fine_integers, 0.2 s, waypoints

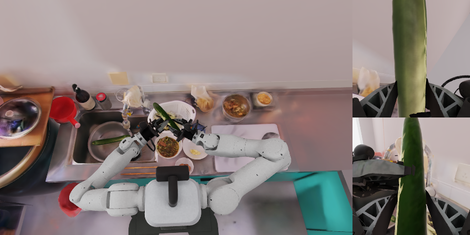R 409 3 483, 57 81 -14, 82 -57 1, 43. L 423 21 510, 56 -80 21, -74 -37 57, 37. Camera -96 -3 1537, 45 -2 -89, -4 -100 1
40910,272,48314,-17713,-9327,-15477,4287,42308,2066,50993,14679,-2509,12983,3651

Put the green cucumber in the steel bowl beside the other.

40912,255,48208,-17750,-9285,-15408,7414,42291,2067,51039,14676,-2494,13001,0
